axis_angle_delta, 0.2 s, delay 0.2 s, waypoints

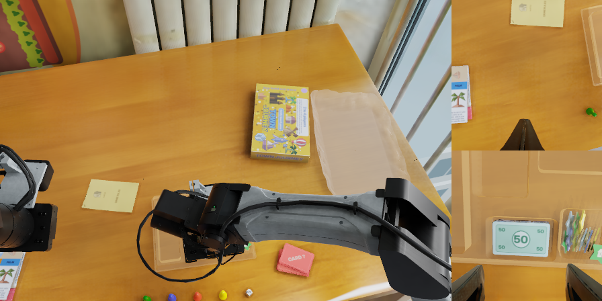R 263 40 74, 28 2 -96, -6 -100 -4, 59. L 295 304 221, 35 -9 -93, -27 -96 0, 0. Camera -34 85 835, 54 -14 -83, -25 -97 0

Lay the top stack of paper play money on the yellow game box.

right position: 0.8 0.7 -1.7; rotation: 0.15 0.96 -0.22 9.4; gripper: 5.9
left position: 0.0 0.0 -0.1; rotation: -0.93 -0.24 -0.27 0.2
